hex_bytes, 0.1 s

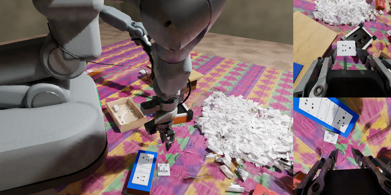R 79 583 589, 4 100 9, -34 -7 94, 44. L 103 485 1099, 51 76 -41, -46 -17 -87, 57. Camera 663, 0 51 86, 100 0 0

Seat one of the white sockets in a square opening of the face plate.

81C7E18068078128358EA83784E8317CC810824D7E
